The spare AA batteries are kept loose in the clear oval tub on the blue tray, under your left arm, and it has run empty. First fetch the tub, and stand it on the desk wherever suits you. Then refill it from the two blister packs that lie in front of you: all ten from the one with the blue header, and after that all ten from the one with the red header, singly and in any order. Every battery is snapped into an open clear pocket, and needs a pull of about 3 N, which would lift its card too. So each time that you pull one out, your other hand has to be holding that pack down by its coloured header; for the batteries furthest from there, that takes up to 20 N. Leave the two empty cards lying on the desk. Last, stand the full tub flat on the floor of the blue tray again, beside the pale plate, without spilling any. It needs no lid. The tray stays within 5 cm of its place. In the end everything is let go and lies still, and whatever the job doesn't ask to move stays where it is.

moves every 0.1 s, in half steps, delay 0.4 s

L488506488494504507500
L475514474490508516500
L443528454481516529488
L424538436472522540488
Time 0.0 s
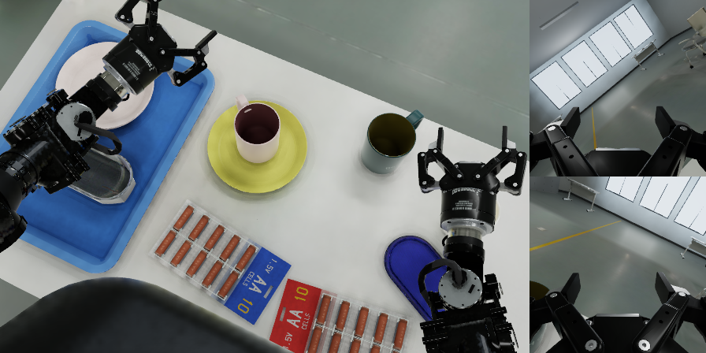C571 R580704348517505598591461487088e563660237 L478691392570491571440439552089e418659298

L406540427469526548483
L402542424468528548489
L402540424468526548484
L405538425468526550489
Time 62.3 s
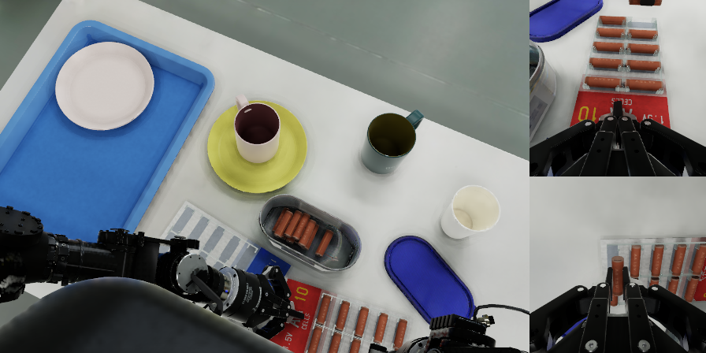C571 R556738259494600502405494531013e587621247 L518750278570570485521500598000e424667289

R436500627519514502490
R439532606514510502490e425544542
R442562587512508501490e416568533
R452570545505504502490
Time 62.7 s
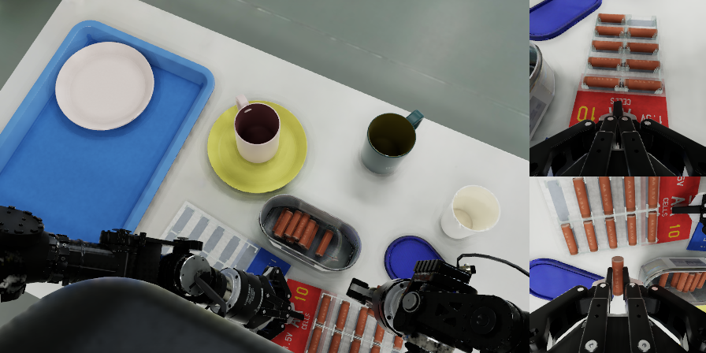C571 R547730284494598517410487541013e580617255 L518750278569571485521500598000e424667289

R466568507
R486542493
R493516494
R498504496
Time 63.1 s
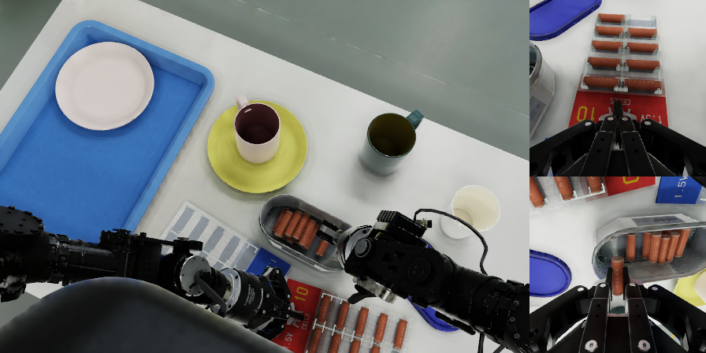C571 R535739306495596528414481547013e567627261 L518750278568571485521500598000e424667289

R501502497
R501502497
R501502497
hold
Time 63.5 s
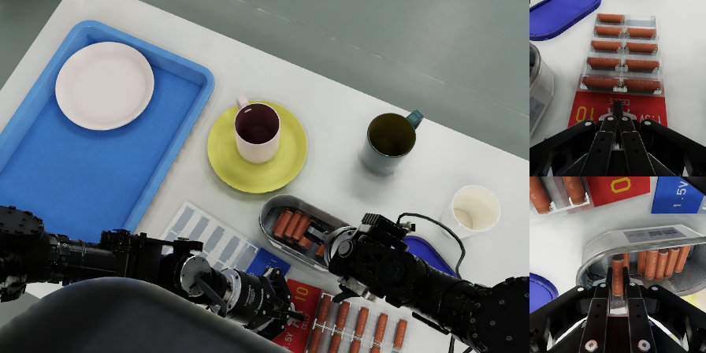C571 R534744306494596528414481547013e563632261 L518750278568571485521500598000e425667289

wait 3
R500498500500500500514
R500494500500500500512
R508466489500500500509
R515438484
R548440451494494496500
R575454420487486495500
R593476401482484495500
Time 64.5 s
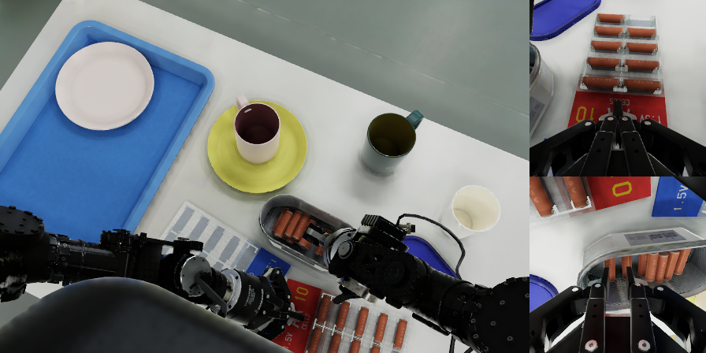C571 R534743304494596527413481546023e564631261 L518750278568571485521500598000e425667289

R594490398482484495500
R590514396480484496500
R583528399480482496500
R551556434489490496500e506528490
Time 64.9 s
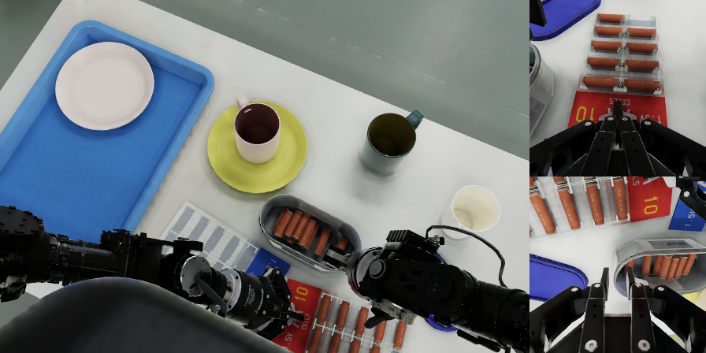C571 R543734291494598520410486541023e575620259 L518750278568571485521500598000e425667289

R521578466e488560499
R499570487
R494552492
R493524499
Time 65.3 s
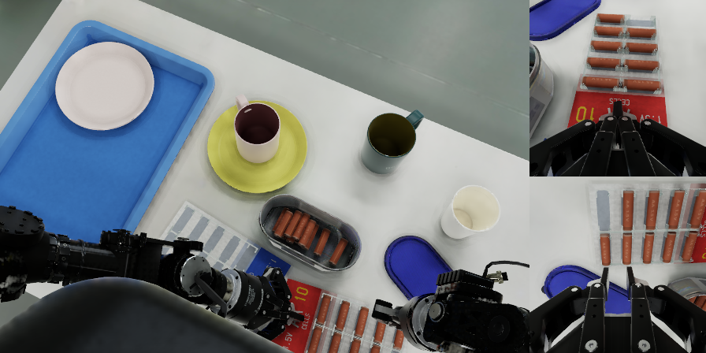C571 R561737272496600506405494530023e583617253 L518750278568571485521500598000e425667289

R493508499
R496502500
hold
hold
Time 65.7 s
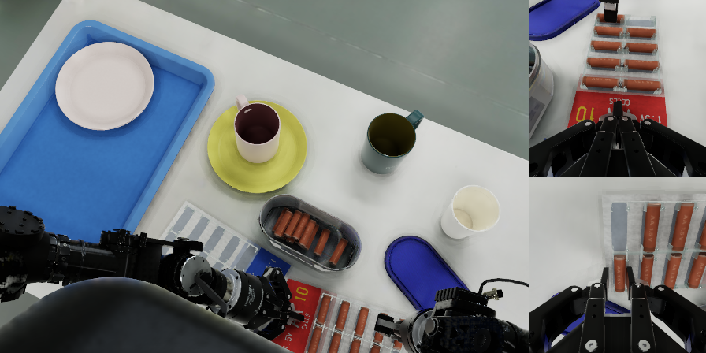C571 R562749269496600506405494530023e581626253 L518750278568571485521500598000e425667289

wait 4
R498500501500500500477 L494506501
R498500501498500501477 L486514502
R499490503498502501487 L486514502
R502482504500502500488 L484516503
R502446508500500500488 L484516503
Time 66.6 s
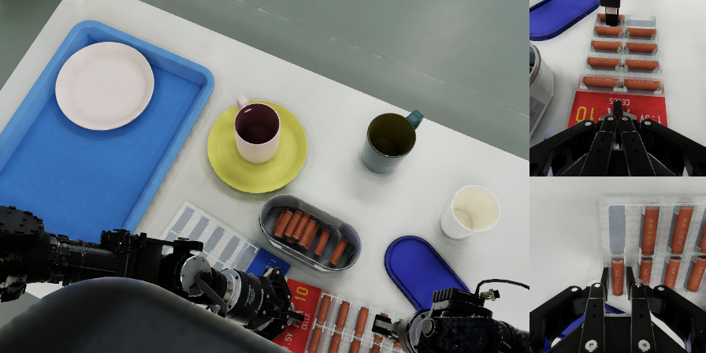C571 R562750269496600506405494529019e580627253 L518750278569571485521500598000e425667289

R501414511 L484514503
R475412550511506504490 L493506499
R451424583517514508490 L501498497
R428456600520516510490
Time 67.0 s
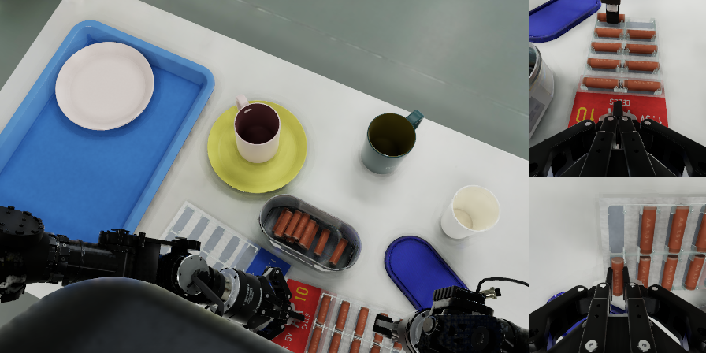C571 R561747269496600504405495530013e581624253 L518750278570570484522500598000e424667289

R419484605520514510490
R411498602519514511490
R408500601518514509490
R417528588515512508490
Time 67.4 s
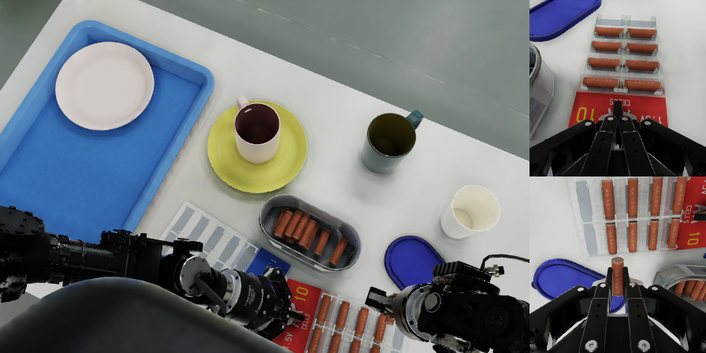C571 R554732280492599513407488536013e581615254 L518750278569571485521500598000e425667289

R423558572511508508490
R447568534504504505490
R464562508
R485538496
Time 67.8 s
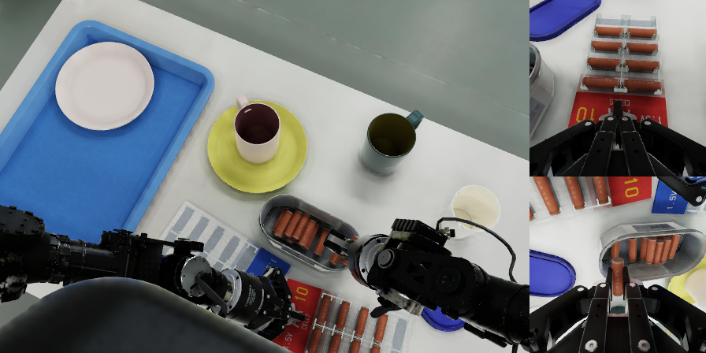C571 R537731302488595528413476543013e573621260 L518750278568571485521500598000e425667289

R494512496e499516494
Re506506495
R505502497
R503502496
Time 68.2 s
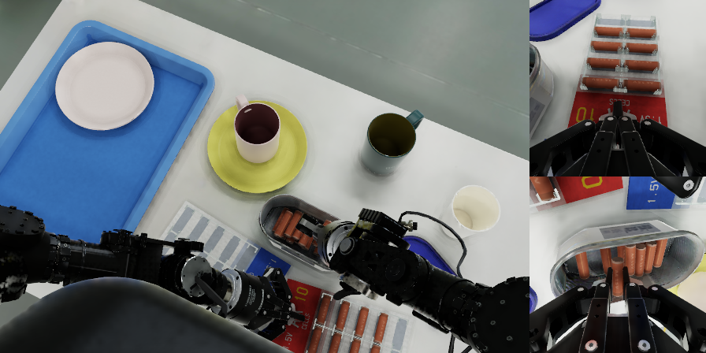C571 R528743309486594532415472545013e563633261 L518750278568571485521500598000e425667289

hold
hold
hold
hold
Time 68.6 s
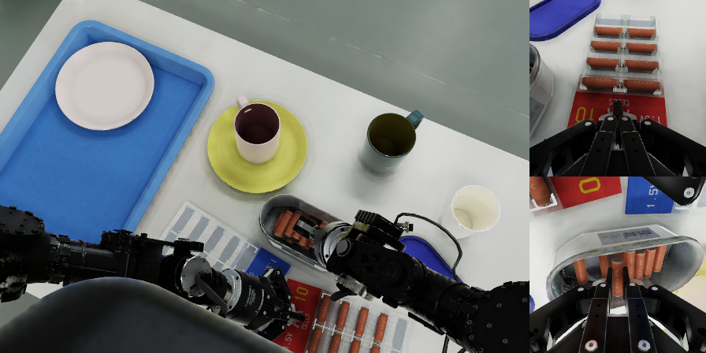C571 R528744309486594532415472545013e563635261 L518750277568571485521500598000e425667289

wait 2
R500496500500500500514
R500494500500500500512
R506468495500500500509
R512444488
R532442452494496496500
R550454414488490493500e565440483
R560476392482486491500
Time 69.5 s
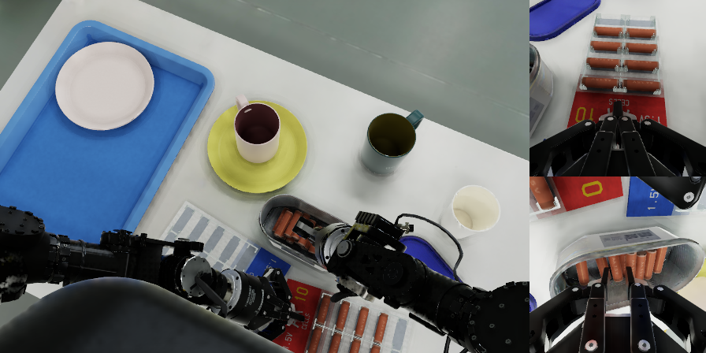C571 R528743308486594531415472545023e564633260 L518750277568571485521500598000e425667289

R560492388482486491500
R558498384481486491500
R557498382481486491500
R553520391482486491500e509484496
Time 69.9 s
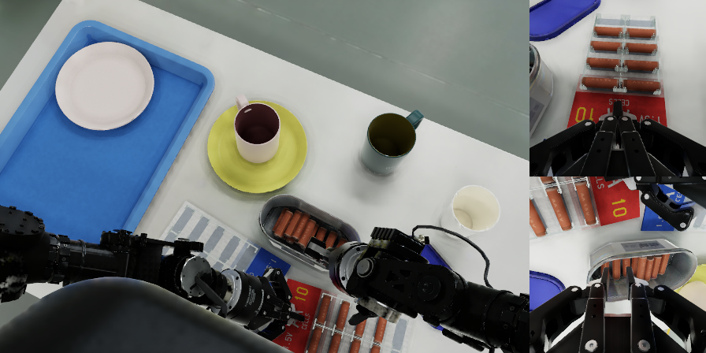C571 R533733294487596524412478541023e573623259 L518750277568571485521500598000e425667289

R546542396481488491500e494506505
R520558440489492494500
R502572472
R494562492
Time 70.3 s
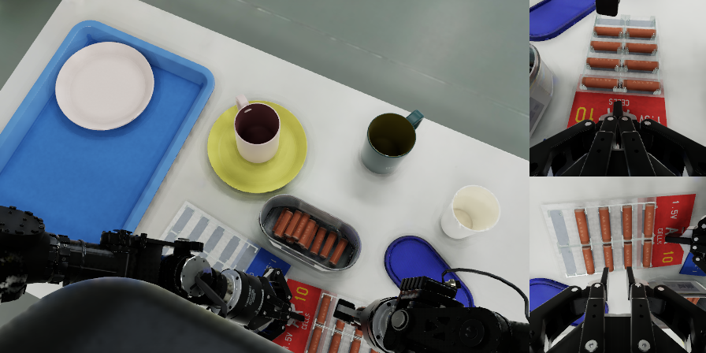C571 R547735267492599507406491533023e581619254 L518750277568571485521500598000e425667289

R493548494
R493524499
R496508497
hold
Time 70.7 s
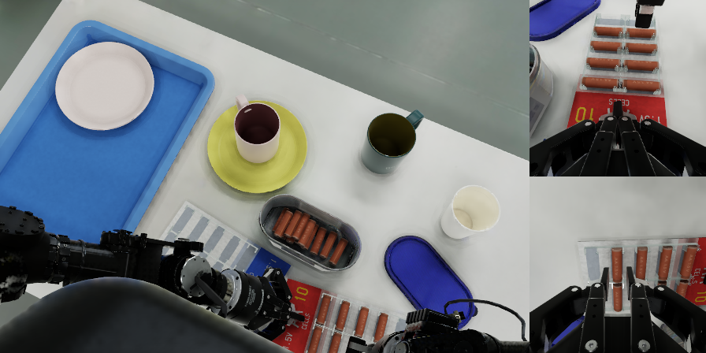C571 R550747259495600502405495531023e579625255 L518750277568571485521500598000e425667289

hold
R498500501500498500477 L493506503
R498502501500498500477 L486512504
R500492504500498500487 L486514504
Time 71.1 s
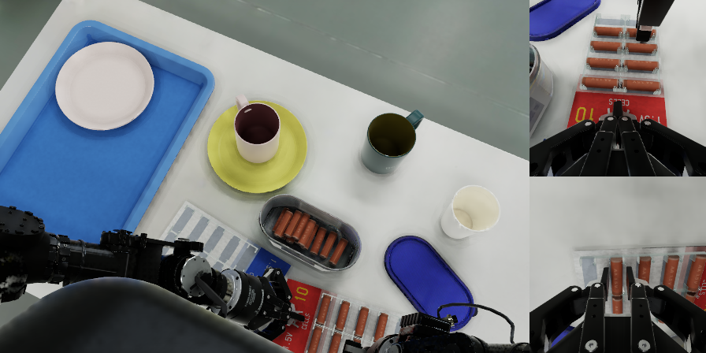C571 R549749259495600501405494531023e577629254 L518750277568571485521500598000e425667289

R503484505501500502488 L486514504
R502448510503500501488 L486514504
R503418512 L486514504
R495414555509506500490 L495506503
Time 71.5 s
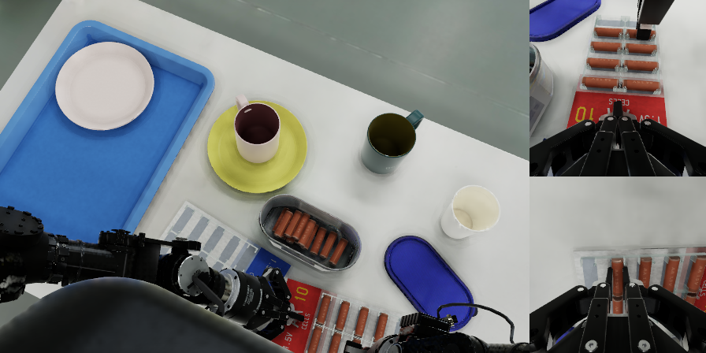C571 R549749258495600501405495530013e578628255 L518750277570570484521500598000e424667289

R487422595516514501490 L503498501
R472454619521516501490
R467482628521516501490e457496531
R461496629521516501490e446510536
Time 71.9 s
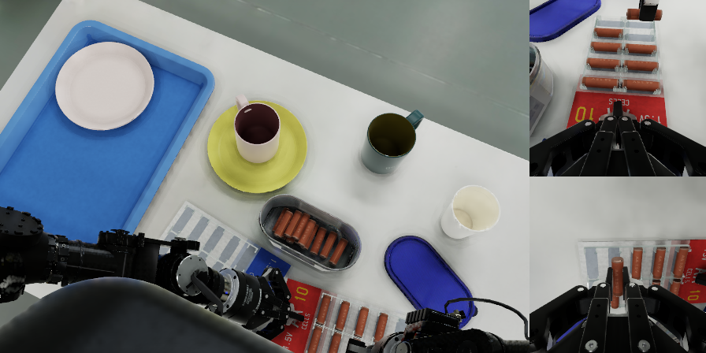C571 R549739260494600502405494530013e579620255 L518750277570570484521500598000e424667289

R457494633521514501490
R456528609516512501490
R458562584512508501490
R462570538
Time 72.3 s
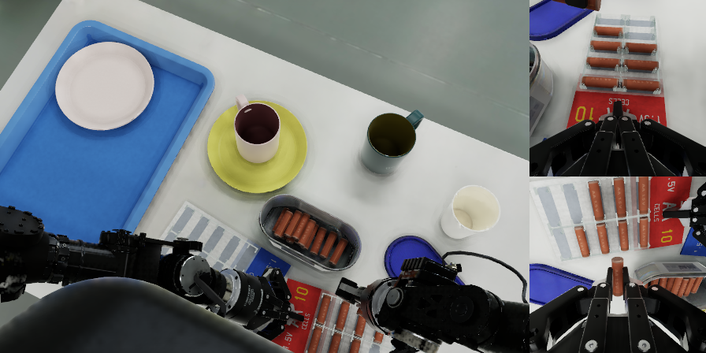C571 R544731284494599516410488541013e576615259 L518750277569571485521500598000e424667289

R472560511
R488534497
R492512497
hold
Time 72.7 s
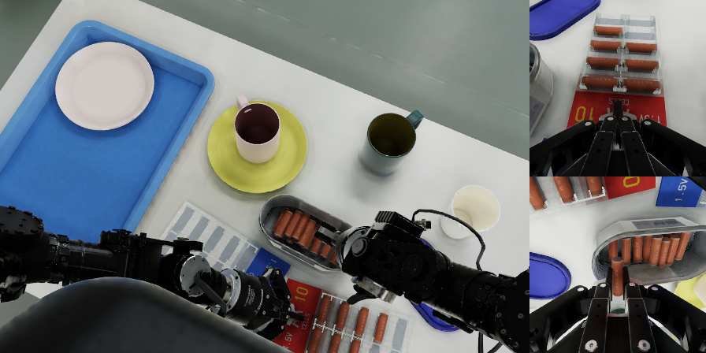C571 R536739305495596527413482546013e565625263 L518750277568571485521500598000e424667289

hold
hold
R497498499500500500514
R500494500500500500512
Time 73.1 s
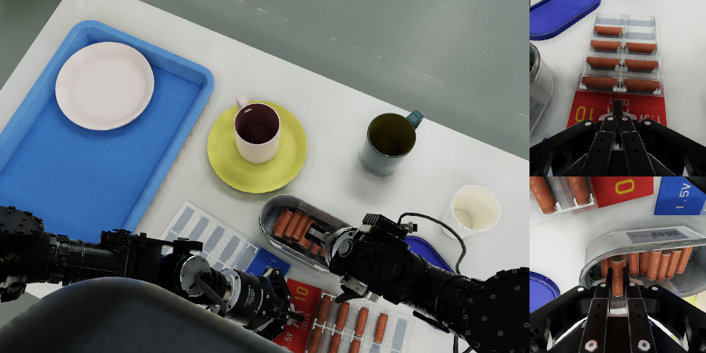C571 R534744305495596527413482546013e561630263 L518750277568571485521500598000e424667289

R509462487500500500509
R520430477
R552440436492492497500
R575464396480482494500e571438473
R589494374472476493500
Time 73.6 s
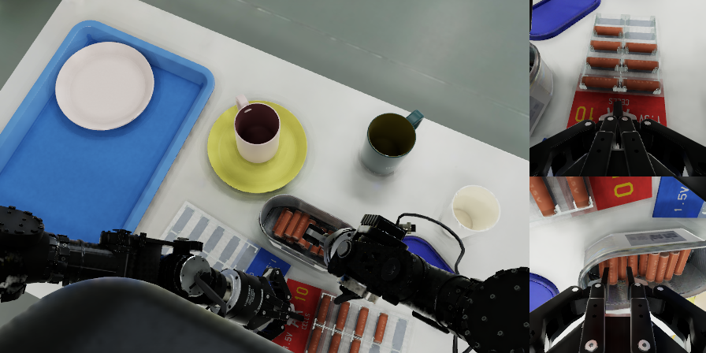C571 R534742304494596526413482546023e562629263 L518750277568571485521500598000e424667289

R586510378473476495500
R558550411483486497500
R530582451495496498500
R507580472
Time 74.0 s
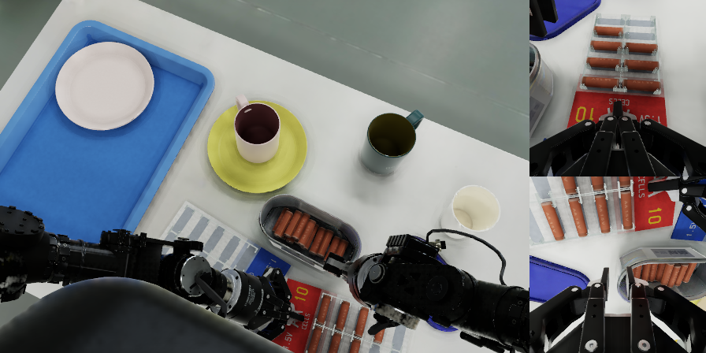C571 R543734287494599516408488537023e572618261 L518750278568571485521500598000e425667289

R494558487
R493528499
R496510497
hold
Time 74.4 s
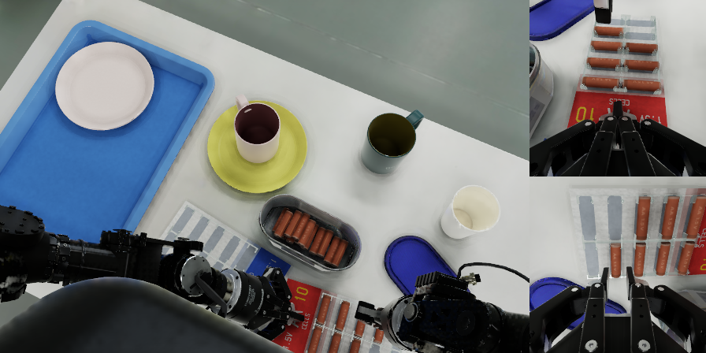C571 R554744272495600506405494530023e577622257 L518750278568571485521500598000e425667289

hold
hold
R502500499500500500477 L494506501
R502500499498500501477 L487512501
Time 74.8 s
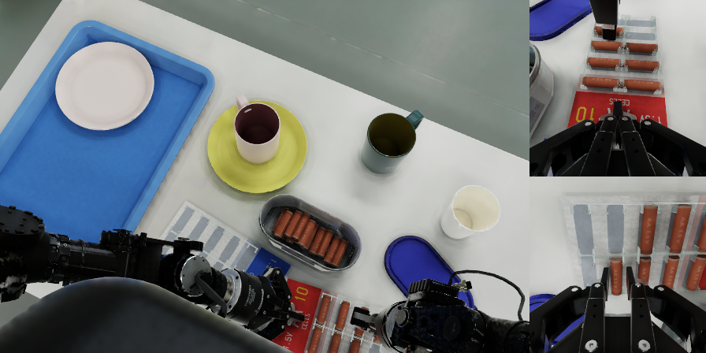C571 R553750272495600506405494530023e575628256 L518750278568571485521500598000e425667289

R501492502498500501488 L486514502
R504482503500500500488 L485514501
R502442508502502499488 L485514501
R501406515 L485514501
R477408564513510505490 L493506499
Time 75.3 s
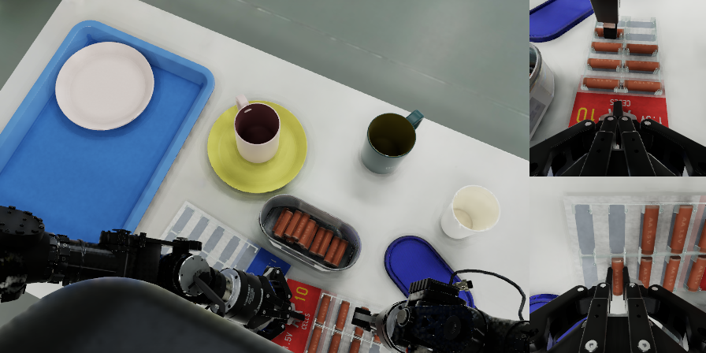C571 R554750271495600505405494529013e575626256 L518750278570570485522500598000e425667289

R455428605521518508490 L501498497
R436460623524522509490
R427484627527520510490
R423524609522516509490
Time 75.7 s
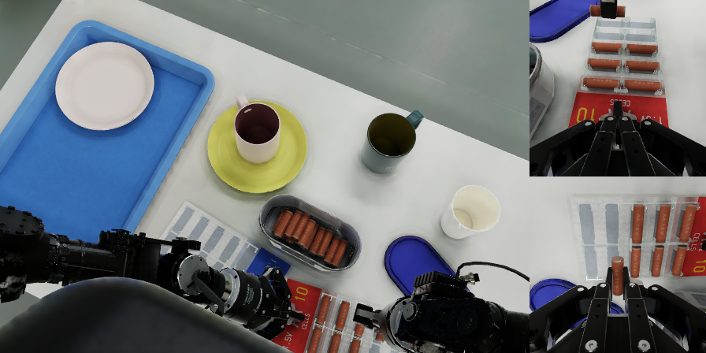C571 R552738274494600506405493531013e577619257 L518750278570570485522500598000e424667289

R426556592517514508490
R446568550507508506490
R464568513
R486540498
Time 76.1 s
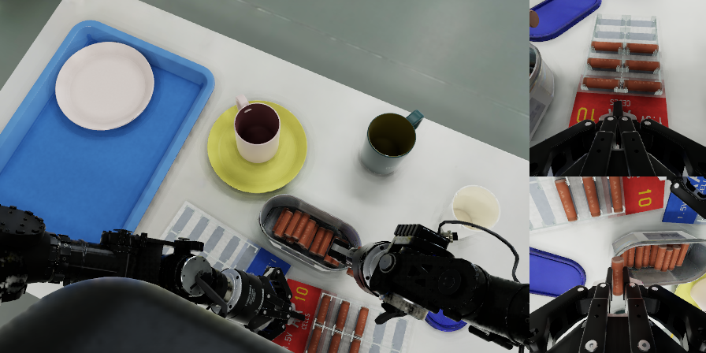C571 R540731298490596525412480542013e572618260 L518750278569571485521500598000e425667289

R492514497
Re505508496
Re506506495
R505500497
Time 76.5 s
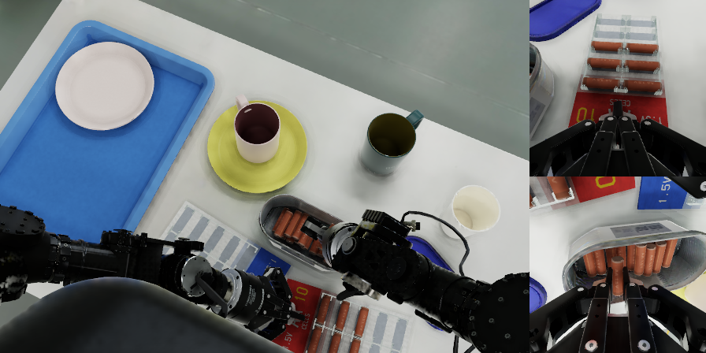C571 R531743308489595530414475546013e562631262 L518750278568571485521500598000e425667289

R506500499
R504498503
hold
hold
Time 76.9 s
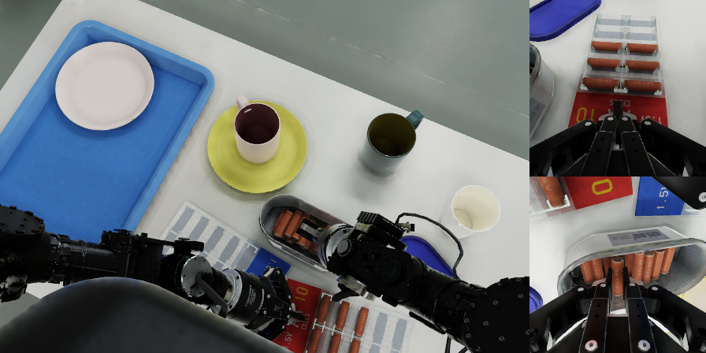C571 R530744307488595530414475545013e562634261 L518750278568571485521500598000e425667289

hold
hold
hold
R499498498500500500514
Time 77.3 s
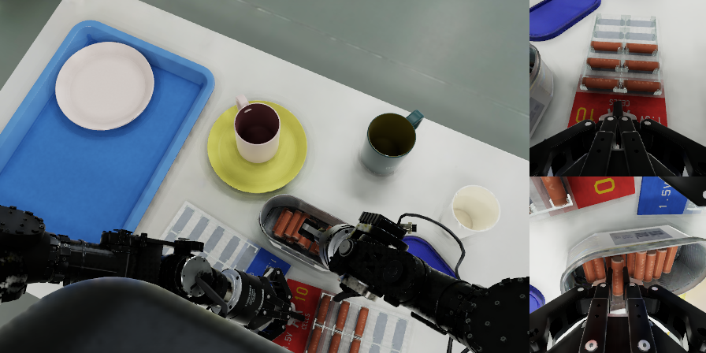C571 R530744308489595530414475546013e562633261 L518750278568571485521500598000e425667289

R499494498500500500512
R505464491500500500509
R511436481
R526440437492494497500
R536456394484486494500
R542480369479482492500
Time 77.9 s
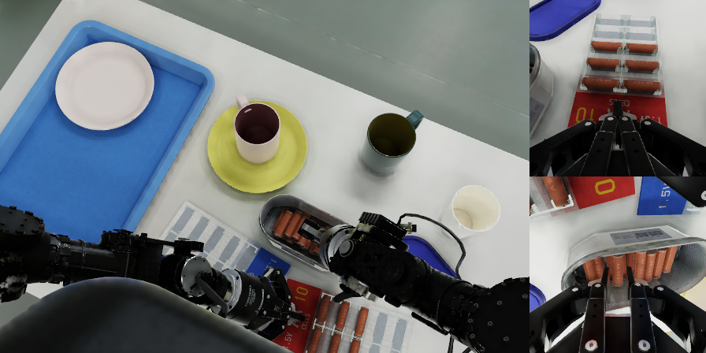C571 R530742306489595530414476545023e565630261 L518750278568571485521500598000e425667289

R541492366478482495500
R535512364475480494500
R531526368475478494500
R516558411483488497500
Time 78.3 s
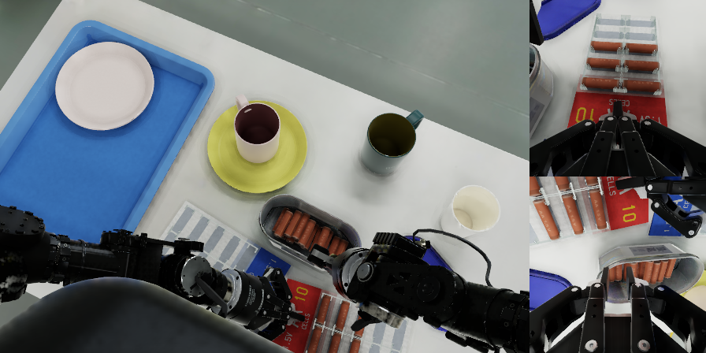C571 R535733291489597521411481541023e572621260 L518750278568571485521500598000e425667289

R501582451494498501500e479564499
R492572479e474560501
R486552489
R489526496
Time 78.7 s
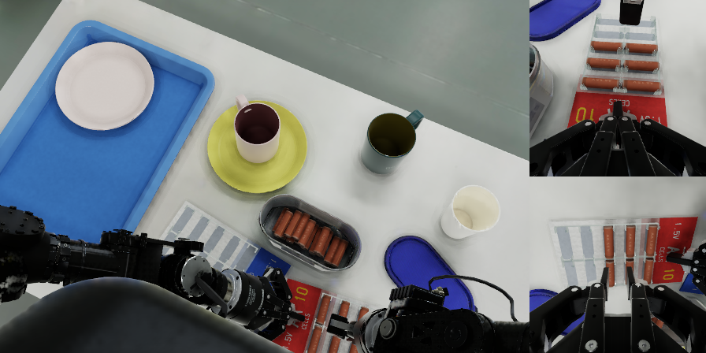C571 R542737266492600504405491530023e577619257 L518750278568571485521500598000e425667289

R493510494
R496502497
hold
R498500496
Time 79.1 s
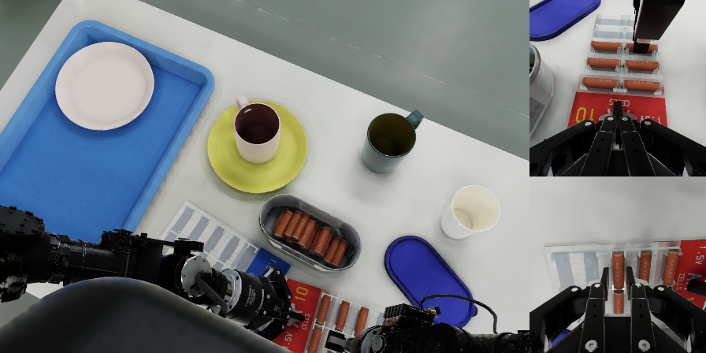C571 R542749262492600503405491530023e574629257 L518750278568571485521500598000e425667289

R498500496
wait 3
R499500498500500500477 L494506501
R500500500500500500477 L488512503
R501492502500500500487 L486512504
R502484504500500500488 L486512504
R507442510500500500488 L488512503
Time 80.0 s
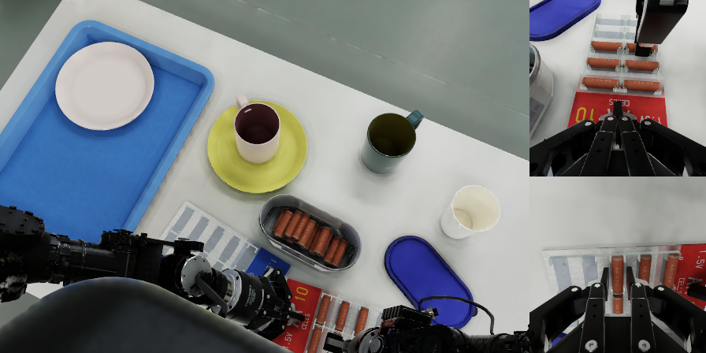C571 R542749261491600503405491530014e574629257 L518750278569571485521500598000e425667289

R510404517500500500488 L488512503
R504410575513510499490 L495506503
R497432625523520498490 L502498499
R487462650526522499490
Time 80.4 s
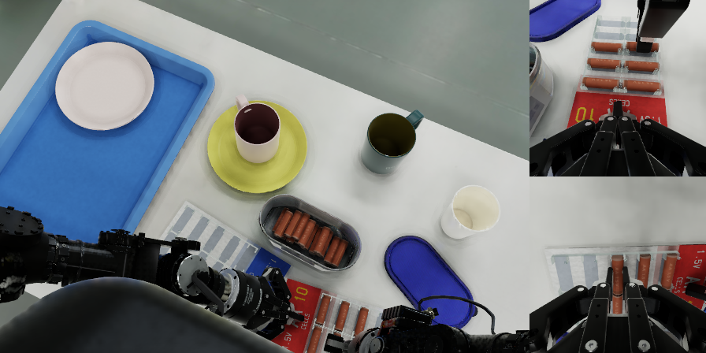C571 R542746261491600502405491529013e574627257 L518750278570570484521500598000e424667289

R482484654524522500490
R475520640522518501490
R471546622520516500490
R471564565509510500490
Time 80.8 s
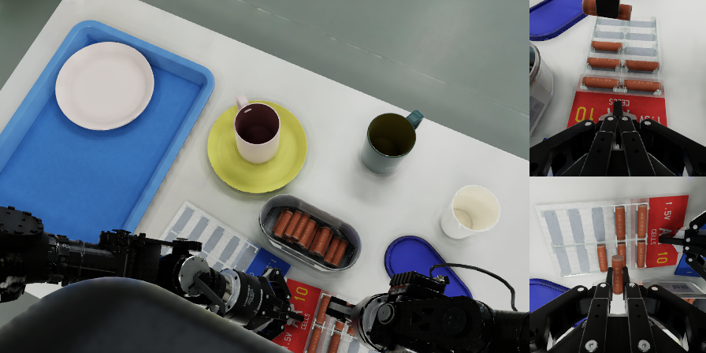C571 R540731281492599514409487538013e574617259 L518750277569571485521500598000e424667289

R472568520
R486544498
R492514497
hold
